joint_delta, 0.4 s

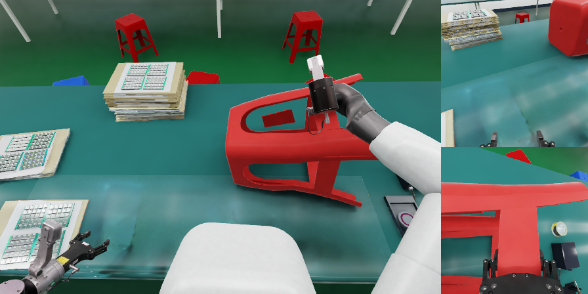R joints 116 35 -116 -71 136 49 -57, 645 -312 344, 60 -35 -72, -7 -92 39, 64. L joints 52 24 -58 -118 -24 25 -58, 261 444 144, 77 -28 -57, -35 -94 -1, 71. Camera -2 8 941, 63 4 -78, 3 -100 -3

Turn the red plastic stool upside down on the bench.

R500499500502498500501460
